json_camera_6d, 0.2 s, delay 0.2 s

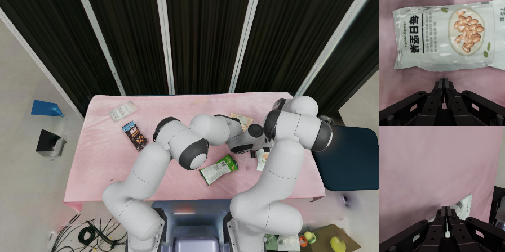R 522 158 1255, -29 90 32, -6 32 -95, 1. L 368 145 1265, 21 38 90, -8 92 -37, 1. Camera 1190, -1 -52 -85
{"right": {"position": [0.522, 0.158, 1.255], "rotation": [0.956, 0.291, 0.041, -0.056, 0.318, -0.947], "gripper": 0.001}, "left": {"position": [0.368, 0.145, 1.265], "rotation": [0.973, -0.005, -0.230, -0.083, 0.925, -0.371], "gripper": 0.001}}

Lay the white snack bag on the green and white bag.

{"right": {"position": [0.523, 0.159, 1.268], "rotation": [0.957, 0.287, 0.031, -0.066, 0.321, -0.945], "gripper": 0.000}, "left": {"position": [0.374, 0.144, 1.270], "rotation": [0.970, -0.012, -0.241, -0.080, 0.927, -0.367], "gripper": 0.000}}
